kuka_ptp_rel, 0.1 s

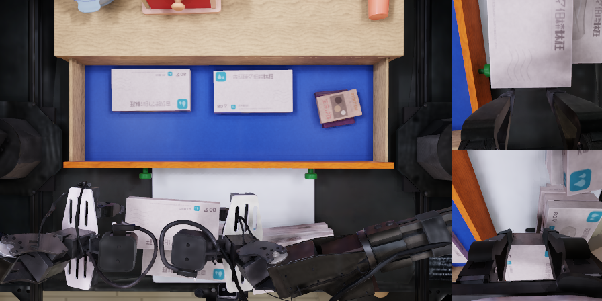R joints 20 15 -2 -11 59 29, -139 7 142, 3 33 -94, -100 7 -1, 35. L joints -33 -18 35 13 57 -37, -131 195 155, -1 -35 -94, -100 4 -1, 35. Camera 1 -3 755, -1 1 -100, 0 -100 -1

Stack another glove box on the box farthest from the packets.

R: PTP_REL {A1 -1.75, A2 -0.14, A3 0.30, A4 0.87, A5 -0.55, A6 -2.18}
R: GRIP(34.2)
L: PTP_REL {A1 2.51, A2 -1.40, A3 1.24, A4 -1.05, A5 -0.15, A6 2.55}
L: GRIP(34.0)
